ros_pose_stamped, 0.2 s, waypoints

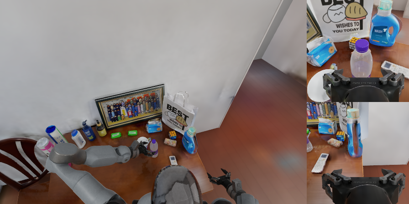R 305 -334 168, 78 24 -57, 28 -96 -2, 102. L 477 89 157, 49 -59 -64, -76 -64 0, 97. Camera -106 50 1297, 68 2 -73, 2 -100 -2
right_pose: {position: {x: 0.3048, y: -0.3338, z: 0.1676}, orientation: {x: -0.879, y: -0.119, z: -0.455, w: 0.075}}
right_gripper: {position: 0.1018}
left_pose: {position: {x: 0.4772, y: 0.0891, z: 0.1568}, orientation: {x: 0.822, y: -0.381, z: 0.383, w: 0.180}}
left_gripper: {position: 0.0973}

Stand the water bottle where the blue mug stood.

left_pose: {position: {x: 0.4874, y: 0.0781, z: 0.1439}, orientation: {x: 0.822, y: -0.382, z: 0.383, w: 0.179}}
left_gripper: {position: 0.0980}
